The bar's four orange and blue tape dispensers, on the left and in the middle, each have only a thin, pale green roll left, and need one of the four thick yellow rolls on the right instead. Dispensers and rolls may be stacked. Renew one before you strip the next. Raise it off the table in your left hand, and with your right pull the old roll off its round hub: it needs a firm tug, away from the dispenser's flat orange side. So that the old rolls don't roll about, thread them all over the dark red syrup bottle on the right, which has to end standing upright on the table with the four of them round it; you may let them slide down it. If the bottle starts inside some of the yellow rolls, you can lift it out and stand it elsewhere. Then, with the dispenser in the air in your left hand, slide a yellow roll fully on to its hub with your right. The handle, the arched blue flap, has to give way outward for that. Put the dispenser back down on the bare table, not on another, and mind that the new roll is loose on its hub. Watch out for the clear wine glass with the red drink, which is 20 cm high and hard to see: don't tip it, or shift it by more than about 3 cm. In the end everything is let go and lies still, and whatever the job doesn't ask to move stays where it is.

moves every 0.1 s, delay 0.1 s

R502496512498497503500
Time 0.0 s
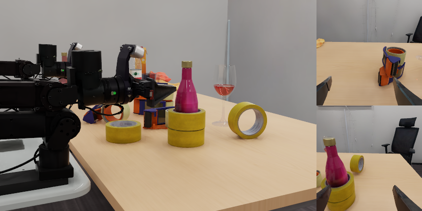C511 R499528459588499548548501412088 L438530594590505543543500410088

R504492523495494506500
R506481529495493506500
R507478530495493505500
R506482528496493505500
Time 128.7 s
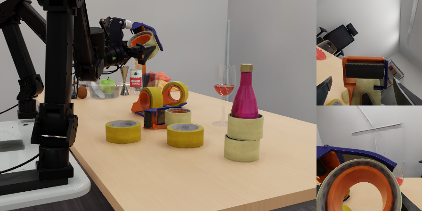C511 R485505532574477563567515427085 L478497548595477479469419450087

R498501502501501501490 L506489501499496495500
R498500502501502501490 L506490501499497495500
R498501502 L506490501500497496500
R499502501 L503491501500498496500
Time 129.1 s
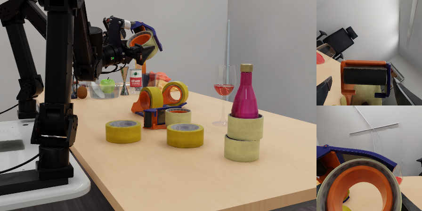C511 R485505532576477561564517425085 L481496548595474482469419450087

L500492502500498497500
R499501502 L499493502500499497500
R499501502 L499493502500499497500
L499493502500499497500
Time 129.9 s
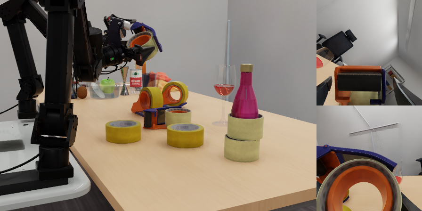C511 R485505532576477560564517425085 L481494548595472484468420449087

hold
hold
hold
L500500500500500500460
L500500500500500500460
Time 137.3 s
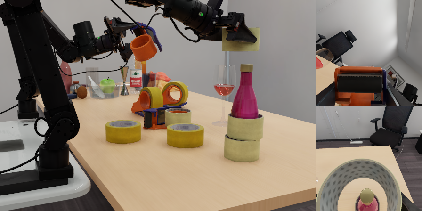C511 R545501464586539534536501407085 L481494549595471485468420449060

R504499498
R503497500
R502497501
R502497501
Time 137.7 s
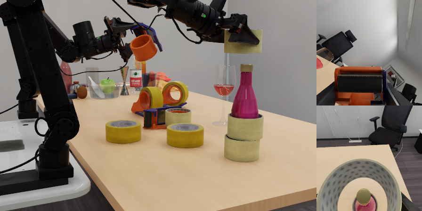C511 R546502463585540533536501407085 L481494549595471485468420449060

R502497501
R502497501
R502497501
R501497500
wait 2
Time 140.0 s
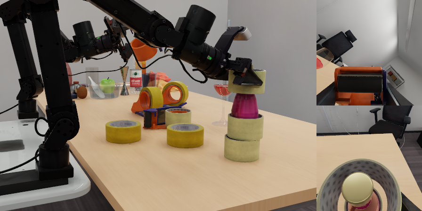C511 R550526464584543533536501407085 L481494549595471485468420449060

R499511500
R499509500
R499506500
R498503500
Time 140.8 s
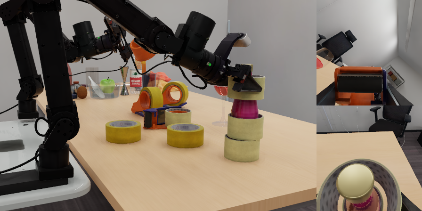C511 R549529464584543533536501407085 L481494549595471485468420449060

hold
hold
R500501500500500500514 L497509501499500504490
L493518501499500508490
R492497497 L490531502498500514490
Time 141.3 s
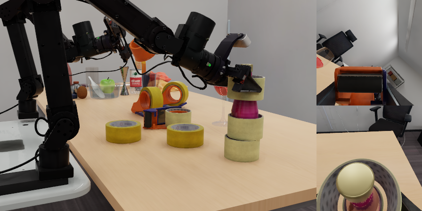C511 R549529464584543533536501407086 L480495549595473485469419450060

R484494494 L488539502497500517490
R487496495 L492530502498500513490
R481496494 L492530502497500513490
R471495490 L489534502497500515490
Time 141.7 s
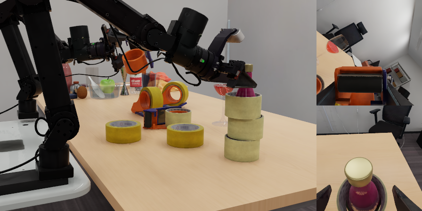C511 R545526462585542533536501407087 L476506549598488485482414452060

R478495492 L491529502498500512490
R476501498498501505500 L491531501498500513490
R467506501497501510500 L489533502497500514490
R473505501497501509500 L491529502498500512490
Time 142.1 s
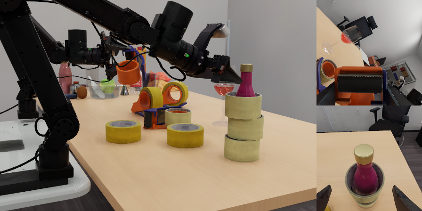C511 R535524460584544532536500407087 L473516550599503485496411455060

R475512506496502512500 L495518501499500507490
R472516512495502516500 L498506500
R477512510496502513500 L499503500
R476513509496503514500 L499503500
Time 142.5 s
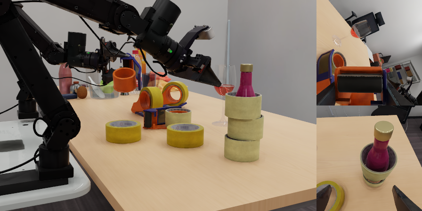C511 R525527464576557530536501407087 L471521550598510485502410456060

R471514512495503516500 L499503500
R476512509495503513500 L499503500
R476514507494503514500 L499503500
R472515511494503516500 L499502500
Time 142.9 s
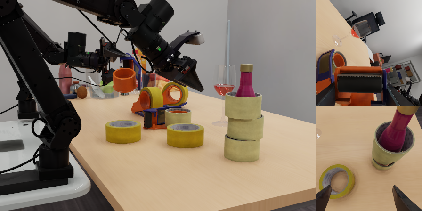C511 R515530469566570526535502406087 L471521550598510485503410456060

R476512509495503513500
R475513507495504513500
R471514510494504515500
R475512508495503513500
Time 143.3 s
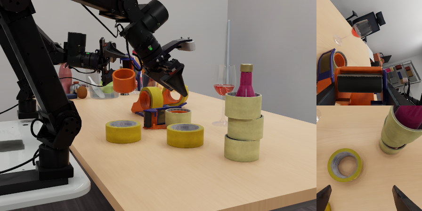C511 R506534475554582521533503406087 L471521550598511485503410456060

R475512507494503513500
R471512510493503515500
R475511508494502513500
R474512507494503514500
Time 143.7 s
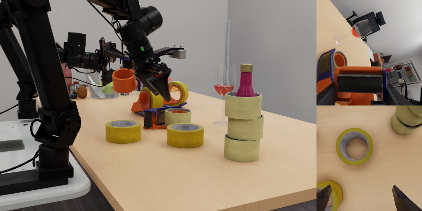C511 R496538480539591516531503405087 L471521550598511485503410456060

R470512511494503515500
R474511509495502513500
R474511507494502513500
R474510507494502513500
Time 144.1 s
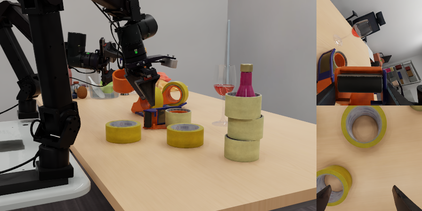C511 R487541485524596510529503404087 L471521550598511485503410456060

R473510508494501513500
R483506502495502508500
R486505501496502507500
R487505501496501507500
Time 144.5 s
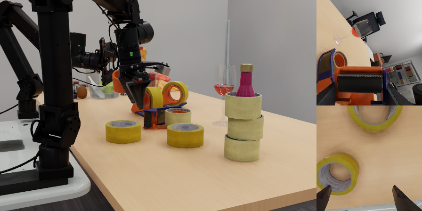C511 R480544489512599506528502404087 L471521550598511485503410456060

R486505502496500507500
R487504500496500506500
R489503499496501505500
R490503499496501505500
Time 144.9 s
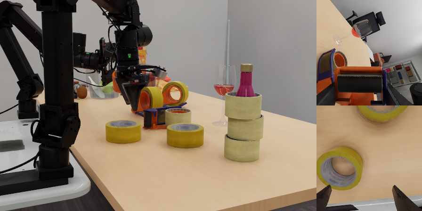C511 R476545491505600504527503404087 L471521550598511485503410456060

R491503499496501505500
R491503499496500504500
R491503498496500504500
R493502497497500503500
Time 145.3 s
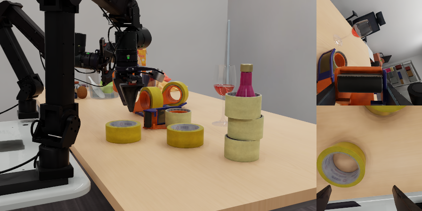C511 R473546492501600503526502404087 L471521550598511485503410456060

R496501496497500502500
R497501495497500501500
R497501495497500501500
R497501495497500501500
R498501495497500501500
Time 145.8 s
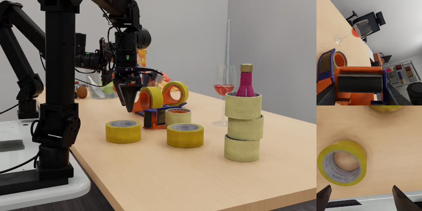C511 R473546492500600502526502404087 L471521550598511485503410456060

R498500496
R499500497
hold
hold
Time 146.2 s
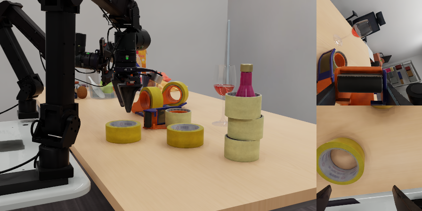C511 R472547491499600500526501404087 L471521550598511485503410456060

hold
R501509502500500499460
R501519504500500499460
R500525505501500499467
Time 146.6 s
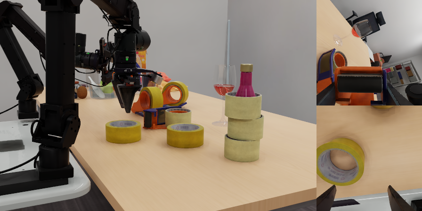C511 R472548492499600500526500404064 L471521550598511485503410456060

R501524505501500499486
R502519505502500499495
R501514504
R501512503
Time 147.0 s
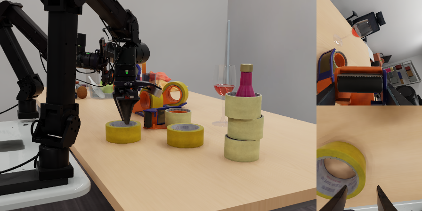C511 R472557493499600500527501404041 L471521550598511485503410456060

R501511502
R501510501
R501509501
R501509501
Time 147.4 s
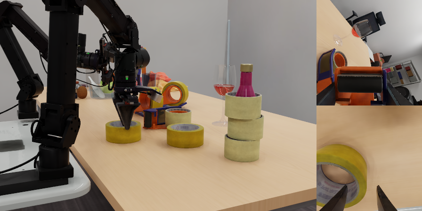C511 R472560493500600501527501404041 L471521550598511485503410456060

R501509500
R501507500
R501504500
R500502500
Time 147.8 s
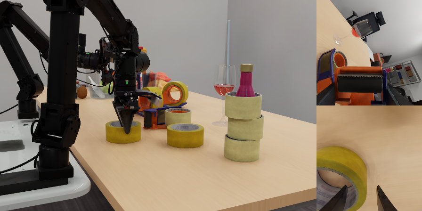C511 R472563493500600501526501404041 L471521550598511485503410456060

R500502500
hold
hold
hold
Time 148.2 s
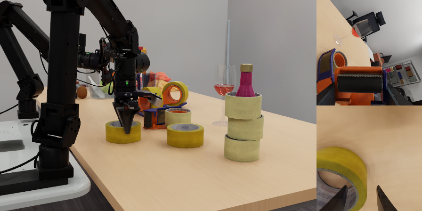C511 R472563493500600501526501404041 L471521550598511485503410456060

hold
R500500500500501499460
R500500500500501499460
R500500500500500500475
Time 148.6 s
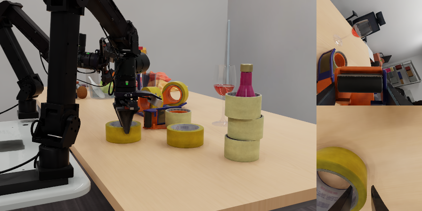C511 R472563493500600501526501403019 L471521550598511485503410456060

R500500500500500500488
R500500500500500500489
R500500500500500500489
hold
R500490500
R500481500
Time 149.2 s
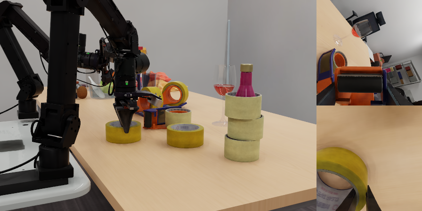C511 R472563493500600501526501403012 L471521550598511485503410456060

R494467499
R488458498503499500490
R476456494506499500490
R468457492507499501490
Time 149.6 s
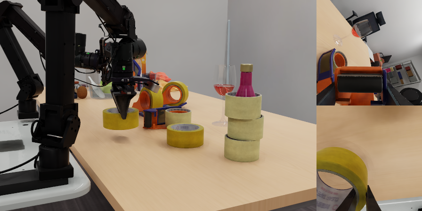C511 R469551492501600503527502404012 L471521550598511485503410456060

R464457494509498502490
R466457496510499502490
R471454504513498501490
R476453511514498501490
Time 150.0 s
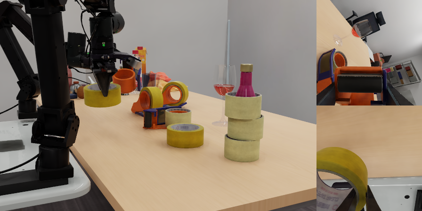C511 R457535490501599514531513406012 L471521550598511485503410456060

R493460526516497501490
R508468537517497501490
R515480535514497501490
R512488527510497500490
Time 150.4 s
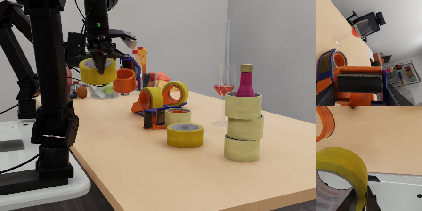C511 R456522499500595531533529410011 L471521550598511485503410456060

R508492519507497500490
R506492517506498501490
R506492515506498501490
R504493514506498500490
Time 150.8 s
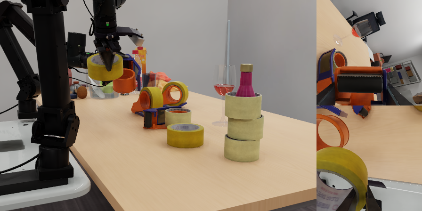C511 R460521504499593536534534412011 L471521550598511485503410456060

R504493513506499500490
R504493513506499500490
R504493513506499500490
R503493512505498500490
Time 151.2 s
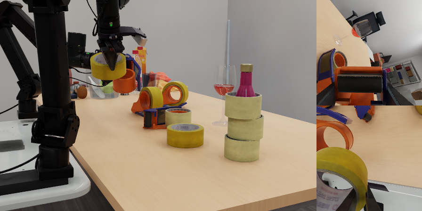C511 R462521507499592538535536413011 L471521550598511485503410456060

R502493510505499500490
R500493508504499500490
R500493506504499501490
R499494506504499501490
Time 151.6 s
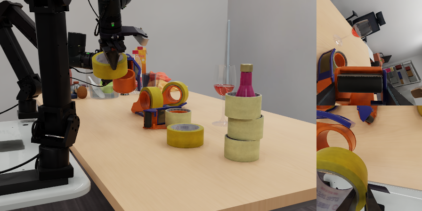C511 R462520508499592539535537414011 L471521550598511485503410456060

R499494505504499500490
R499494505504499500490
R499495505503499500490
R499496503
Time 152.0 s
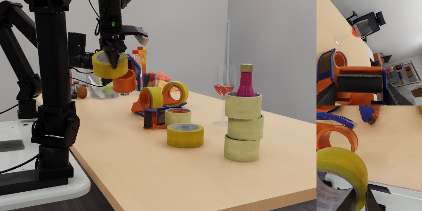C511 R462520509499591541535539415011 L471521550598511485503410456060

R500498502
R500499501
hold
hold
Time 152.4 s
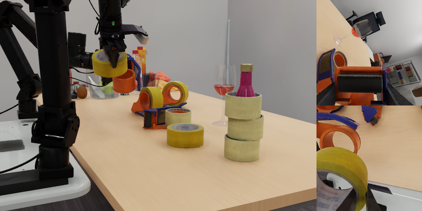C511 R462519510498591542536540415011 L471521550598511485503410456060

hold
R512500509501501494490
R524500517501502489490
R522501514501503490490
R512507508500502495490
R504511505
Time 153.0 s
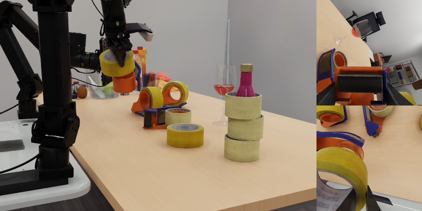C511 R468519514507590544538538416011 L471521550598511485503410456060

R502513504499501498490
R502511504499502497490
R505507504500503496490
R509506503500504494490
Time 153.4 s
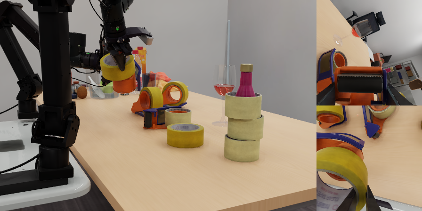C511 R468522516509589544539538416011 L471521550598511485503410456060

R511506502500504494490
R512505502500503495490
R510505503499501501490
R508506503499499505490
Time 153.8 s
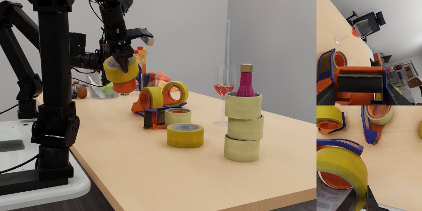C511 R470523517514588544538536415011 L471521550598511485503410456060

R504508502498496508490
R502507501498495509490
R500508501498497507490
R499509502498498504490
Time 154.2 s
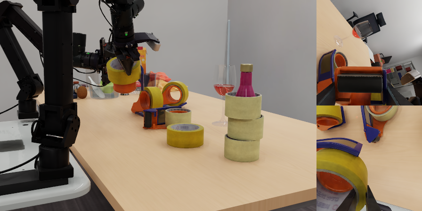C511 R472525518504590544538539416011 L471521551598511486503410456060

R499509502498499502490
R499509503499499502490
R500507502
R499506501
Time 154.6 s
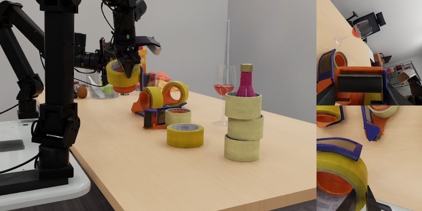C511 R472527519501590543538540417011 L471521551598511486503410456060

R499504500
R500504500
R499504500
R499504500
